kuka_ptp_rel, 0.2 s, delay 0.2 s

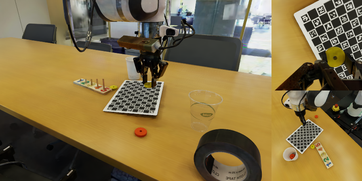R joints -10 20 -7 -116 2 138 -3, 578 -182 90, 1 -2 -100, 28 96 -1, 37. Camera -9 -370 352, 83 35 -43, 39 -92 1

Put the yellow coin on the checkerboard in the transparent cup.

PTP_REL {A1 -1.68, A2 -0.69, A3 -0.92, A4 1.04, A5 0.18, A6 -2.02, A7 -2.64}
GRIP(0.0)
